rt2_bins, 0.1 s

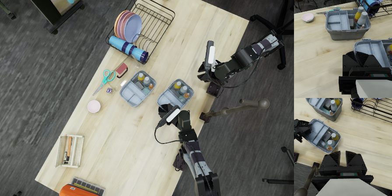R 142 -163 210, 58 17 -80, 29 -96 0, 20. L 245 76 91, 81 -29 -51, -35 -94 -1, 5. Camera 239 257 1244, 9 -16 -98, -90 -45 -1

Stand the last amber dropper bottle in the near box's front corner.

0 128 128 128 128 128 128 202 128 128 128 128 128 128 255
